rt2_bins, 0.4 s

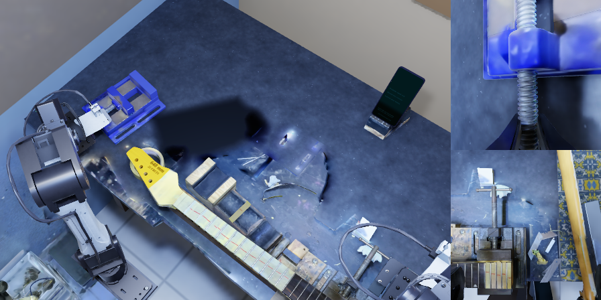R 279 -288 306, 45 2 -90, 1 -100 -2, 98. L 227 587 36, 53 41 -74, -13 -83 -55, 13. Camera -66 -146 1150, 38 30 -88, 63 -78 0

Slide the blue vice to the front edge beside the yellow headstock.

0 128 128 128 128 128 128 0 108 115 130 125 125 144 255
